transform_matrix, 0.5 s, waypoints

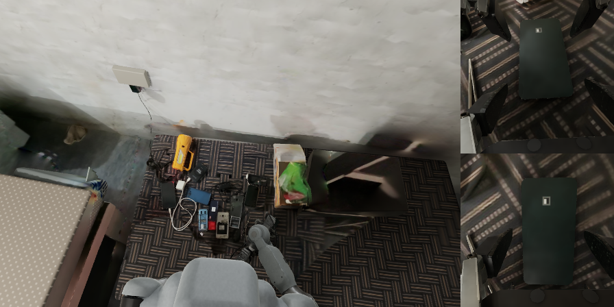R 389 -213 55, 30 -25 -92, -54 -84 5, 84. L 331 -179 37, 66 -46 -59, -53 -85 7, 86. Camera 53 -10 1587, 44 2 -90, 10 -100 2
right matrix: 0.787 -0.536 0.304 0.389 -0.478 -0.843 -0.247 -0.213 0.389 0.049 -0.920 0.055; gripper: 0.084
left matrix: 0.533 -0.529 0.660 0.331 -0.271 -0.846 -0.458 -0.179 0.801 0.065 -0.595 0.037; gripper: 0.086

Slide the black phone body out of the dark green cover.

right matrix: 0.788 -0.534 0.307 0.391 -0.473 -0.844 -0.253 -0.218 0.394 0.054 -0.918 0.035
left matrix: 0.530 -0.533 0.659 0.333 -0.273 -0.844 -0.462 -0.181 0.803 0.065 -0.593 0.012
